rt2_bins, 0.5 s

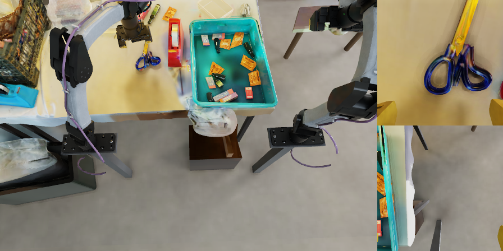R 277 -447 292, 44 2 -90, -2 -100 -3, 93. L 365 208 125, 14 4 -99, 21 -98 -1, 70. Camera -301 16 979, 35 0 -94, -3 -100 -1

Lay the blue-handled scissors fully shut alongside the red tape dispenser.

0 128 128 128 128 128 128 0 128 128 128 128 128 128 61
